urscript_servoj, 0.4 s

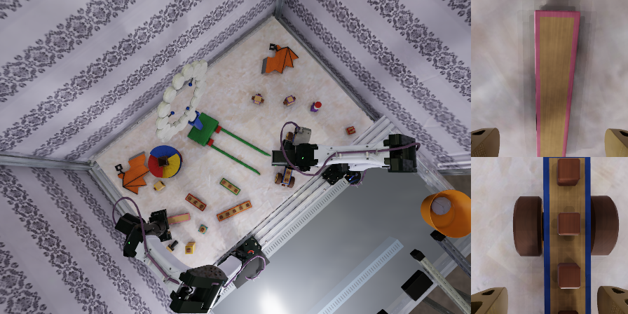R joints 47 90 58 -63 24 105, 211 -173 73, 23 -34 -91, -83 -56 0, 55. L joints 26 107 79 -62 0 -39, 313 444 66, -1 1 -100, 89 -45 -1, 66. Camera 259 98 950, 9 -6 -99, -65 -76 -1
servoj([0.8179, 1.5735, 1.0161, -1.1075, 0.4142, 1.8288]) # right
rq_move(109) # right
servoj([0.4530, 1.8739, 1.3792, -1.0756, -0.0002, -0.6862]) # left
rq_move(80) # left

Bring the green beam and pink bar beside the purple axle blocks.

servoj([0.8517, 1.5291, 1.0924, -1.2547, 0.3902, 1.8624]) # right
rq_move(107) # right
servoj([0.4758, 1.9345, 1.4546, -1.1000, -0.0042, -0.6296]) # left
rq_move(81) # left
